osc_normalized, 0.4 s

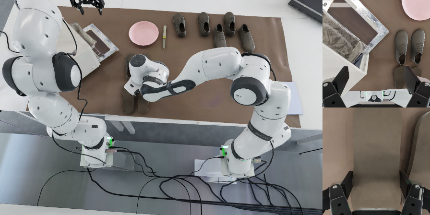R 255 153 32, -6 1 -100, -8 100 1, 71. L 555 409 332, -8 -3 -100, 0 -100 3, 88. Camera -180 20 1085, 33 2 -94, 6 -100 0

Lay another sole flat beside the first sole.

[-0.002, 0.002, -0.042, -0.004, -0.002, 0.004, 0.28, 0.000, 0.000, 0.000, 0.000, 0.000, 0.000, -1.00]
